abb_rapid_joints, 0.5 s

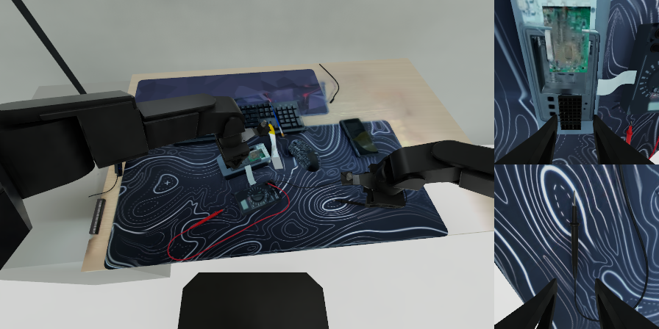R joints -43 54 80 -90 -39 35 55, 441 -299 52, 1 0 -100, 99 -15 1, 40. L joints 57 -19 -89 68 64 -15 -72, 549 65 66, -9 -1 -100, -92 -38 9, 37. Torso joints 40. Base. Camera 221 25 601, 51 0 -86, 0 -100 0
T_ROB_R: MoveAbsJ [-43.2,54.5,79.8,-90.4,-39.1,35.0,55.4], vmax, fine, tool0;
T_ROB_R: g_MoveTo 39.7;
T_ROB_L: MoveAbsJ [57.1,-18.7,-88.6,68.3,63.6,-14.7,-72.3], vmax, fine, tool0;
T_ROB_L: g_MoveTo 37.3;
Set_torso [40.0];
Set_base [0.0,0.0,0.0];

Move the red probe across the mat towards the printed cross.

T_ROB_L: MoveAbsJ [56.2,-29.5,-91.0,91.0,61.2,3.8,-73.7], vmax, fine, tool0;
T_ROB_L: g_MoveTo 38.3;
